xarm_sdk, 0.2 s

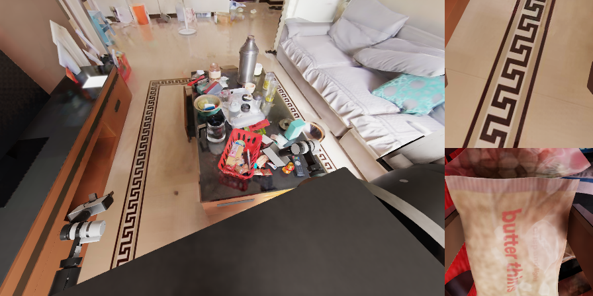R 490 -464 53, 43 8 -90, -81 -39 -43, 49. L 616 470 32, 72 1 -69, 3 -100 1, 74. Base. Head -23 54. Camera 133 -27 867, 53 -22 -82, -38 -93 1
right.set_servo_cartesian([490.0, -463.5, 52.8, -154.6, -6.3, -67.2])
right.set_gripper_position(560)
left.set_servo_cartesian([616.0, 470.2, 31.8, 179.4, -46.4, 1.9])
left.set_gripper_position(850)
base.move(0.0, 0.0, 0.0)
head.move(-22.8, 54.4)

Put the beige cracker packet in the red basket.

right.set_servo_cartesian([480.5, -473.0, 84.5, -154.7, -6.2, -67.2])
right.set_gripper_position(475)
